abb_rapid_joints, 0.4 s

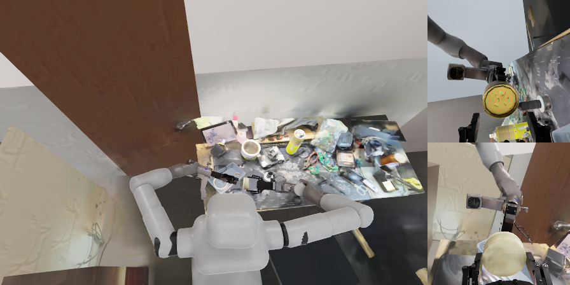R joints 68 81 -119 -103 43 -56 24, 291 -149 159, 20 98 -5, 95 -18 27, 63. L joints -78 27 121 -76 52 -37 54, 314 -77 159, -35 -93 -8, 11 4 -99, 70. Camera -94 43 1344, 49 -1 -87, -7 -100 -2
T_ROB_R: MoveAbsJ [67.8,80.6,-119.0,-102.7,42.8,-56.1,24.3], vmax, fine, tool0;
T_ROB_R: g_MoveTo 63.4;
T_ROB_L: MoveAbsJ [-78.1,27.1,120.7,-76.2,51.9,-36.9,54.3], vmax, fine, tool0;
T_ROB_L: g_MoveTo 69.9;

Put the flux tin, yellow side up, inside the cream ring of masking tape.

T_ROB_R: MoveAbsJ [66.1,78.2,-119.2,-100.9,43.0,-59.9,22.0], vmax, fine, tool0;
T_ROB_R: g_MoveTo 52.8;
T_ROB_L: MoveAbsJ [-75.7,27.0,120.3,-75.4,51.9,-35.8,57.1], vmax, fine, tool0;
T_ROB_L: g_MoveTo 70.2;
